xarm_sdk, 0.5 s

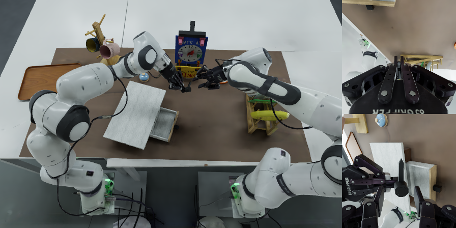R 437 -119 274, 10 71 -70, -33 -64 -70, 46. L 429 -53 222, -31 -59 -75, 94 -30 -16, 8. Camera -168 -4 1145, 44 1 -90, 2 -100 0
right.set_servo_cartesian([436.9, -118.7, 273.6, -135.0, 9.9, -17.7])
right.set_gripper_position(448)
left.set_servo_cartesian([429.4, -52.7, 222.2, -168.0, 40.2, 79.9])
left.set_gripper_position(74)

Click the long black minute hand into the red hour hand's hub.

right.set_servo_cartesian([436.9, -118.7, 273.6, -135.1, 9.9, -17.6])
right.set_gripper_position(440)
left.set_servo_cartesian([446.1, -65.3, 229.4, -166.1, 44.6, 81.9])
left.set_gripper_position(0)
